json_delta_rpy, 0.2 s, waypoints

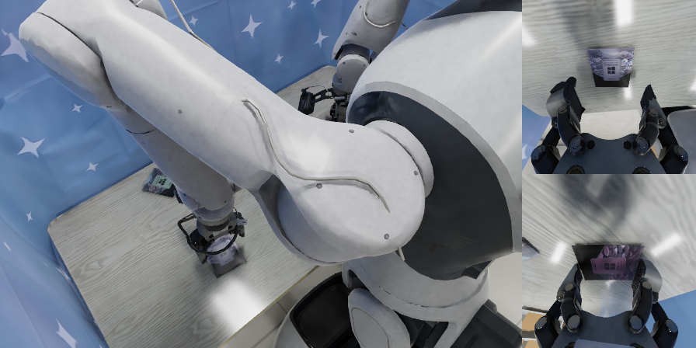R 349 -233 10, 0 -1 -100, 66 -75 0, 84. L 240 263 61, 1 1 -100, -15 -99 -1, 92. Camera -101 425 833, 45 -37 -81, -63 -78 0

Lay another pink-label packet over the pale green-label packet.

{"right": {"position": {"x": -0.8, "y": 0.6, "z": 16.0}, "rotation": {"roll": 0.4, "pitch": 0.2, "yaw": 0.0}, "grip": 0.58}, "left": {"position": {"x": -0.4, "y": -0.8, "z": 0.3}, "rotation": {"roll": 0.1, "pitch": 0.1, "yaw": 0.5}}}
